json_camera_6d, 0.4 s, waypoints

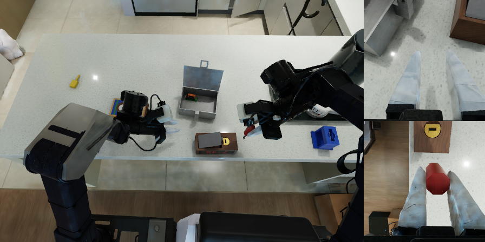R 199 24 595, -34 43 84, -4 -89 44, 19. L -22 18 689, 83 7 55, 22 87 -45, 23. Camera 691, 0 -43 -90
{"right": {"position": [0.199, 0.024, 0.595], "rotation": [-0.939, -0.119, -0.322, -0.039, -0.895, 0.445], "gripper": 0.019}, "left": {"position": [-0.022, 0.018, 0.689], "rotation": [0.505, -0.496, -0.707, 0.220, 0.865, -0.450], "gripper": 0.023}}

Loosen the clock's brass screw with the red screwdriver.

{"right": {"position": [0.264, 0.018, 0.591], "rotation": [-0.934, -0.221, -0.282, 0.080, -0.896, 0.436], "gripper": 0.000}, "left": {"position": [-0.084, -0.019, 0.686], "rotation": [0.557, -0.519, -0.648, 0.357, 0.854, -0.378], "gripper": 0.023}}
